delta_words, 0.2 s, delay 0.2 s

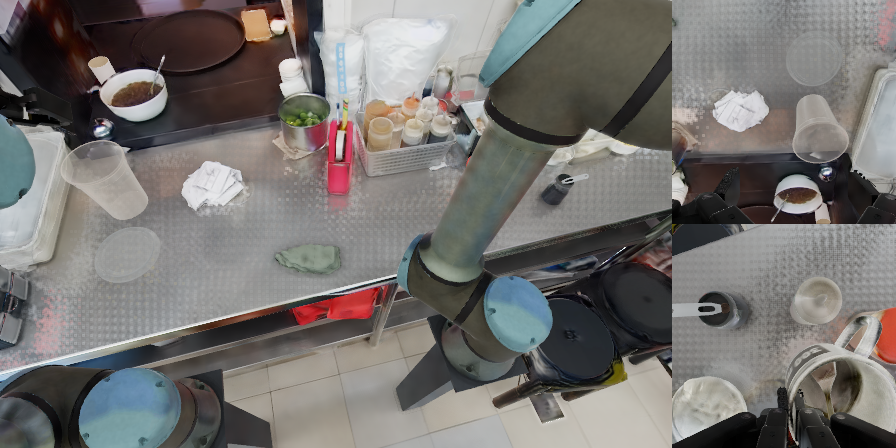R 523 644 698, 0 100 0, -100 0 8, 6. L -444 377 405, -10 87 48, -98 1 -22, 88. Camera 808, 0 84 54, 100 0 0

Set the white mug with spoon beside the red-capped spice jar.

R down 25 tipaway 0 close 6
